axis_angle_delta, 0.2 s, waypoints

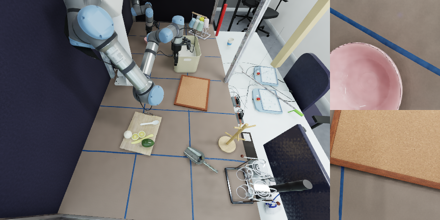R 453 -147 315, 0 -1 -100, 5 -100 0, 74. L 138 556 121, -12 23 -97, 47 -84 -26, 87. Camera 425 -1094 1037, -3 56 -83, 100 6 0

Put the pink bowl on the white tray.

right position: 0.0 0.0 0.0; gripper: 7.4
left position: 0.3 0.1 -0.4; gripper: 7.5
